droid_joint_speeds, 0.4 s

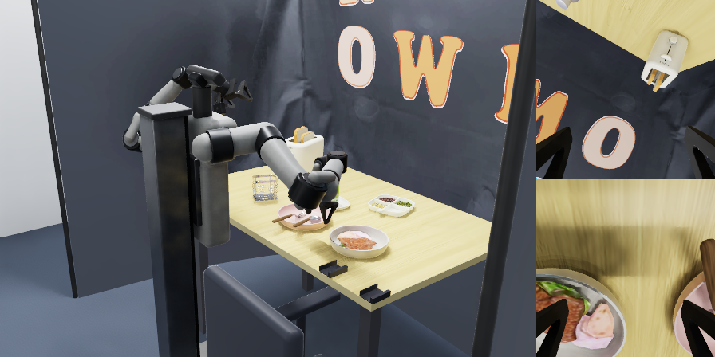R joints -4 74 -7 -142 -25 -49 -91, 348 -181 105, 0 0 -100, 2 100 0, 89. L joints 44 70 126 -143 28 -38 -87, 324 248 417, 79 -1 -61, -30 86 -40, 89. Torso joints 560. Base. Camera -734 -1448 843, 54 77 -34, 82 -57 0

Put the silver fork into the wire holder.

[-0.14, -0.02, -0.12, 0.19, -0.02, -0.12, 0.10, 0.01, 0.00, 0.00, 0.00, 0.00, 0.00, 0.00, 0.00, 0.01, 0.000, 0.000, 0.000, 0.000]
